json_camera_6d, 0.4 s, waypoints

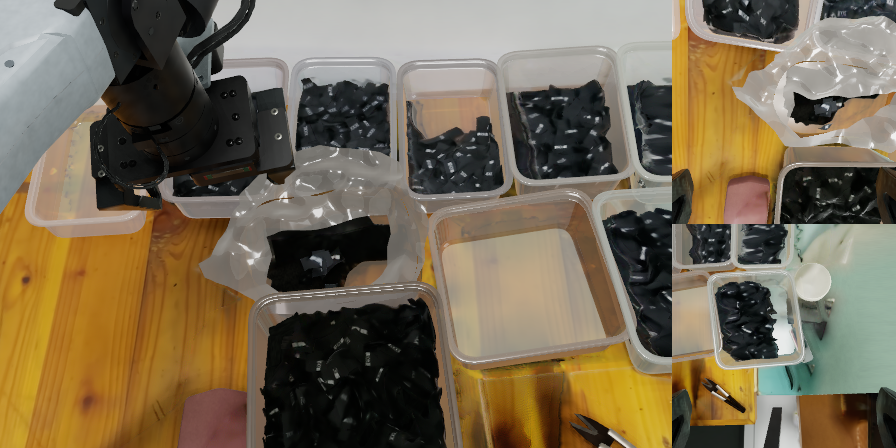R 349 -25 459, 7 8 99, 100 -2 -7, 98. L -96 -33 643, 14 37 92, 98 -20 -7, 97. Camera 703, -8 -52 -85
{"right": {"position": [0.349, -0.025, 0.459], "rotation": [-0.011, -0.997, 0.079, 0.998, -0.016, -0.068], "gripper": 0.098}, "left": {"position": [-0.096, -0.033, 0.643], "rotation": [-0.155, -0.909, 0.387, 0.978, -0.198, -0.072], "gripper": 0.097}}

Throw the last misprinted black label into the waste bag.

{"right": {"position": [0.349, -0.025, 0.459], "rotation": [-0.011, -0.997, 0.079, 0.998, -0.016, -0.068], "gripper": 0.098}, "left": {"position": [-0.097, -0.033, 0.639], "rotation": [-0.155, -0.909, 0.386, 0.978, -0.198, -0.073], "gripper": 0.098}}
